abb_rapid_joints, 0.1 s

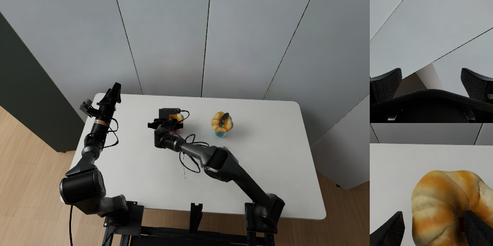R joints 63 143 -117 -56 54 88, 420 126 124, 77 0 -64, 0 -100 1, 60. L joints 22 81 -36 33 -65 -79, 401 316 379, 94 -21 28, 35 54 -76, 99. Camera -153 8 1054, 51 3 -86, 3 -100 -1
T_ROB_R: MoveAbsJ [63.1,143.4,-117.2,-56.4,54.3,88.0], vmax, fine, tool0;
T_ROB_R: g_MoveTo 60.1;
T_ROB_L: MoveAbsJ [21.6,81.1,-35.8,33.0,-65.0,-78.8], vmax, fine, tool0;
T_ROB_L: g_MoveTo 99.4;

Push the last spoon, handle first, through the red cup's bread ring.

T_ROB_R: MoveAbsJ [63.5,142.4,-117.4,-55.6,55.5,86.9], vmax, fine, tool0;
T_ROB_R: g_MoveTo 60.5;
T_ROB_L: g_MoveTo 99.8;
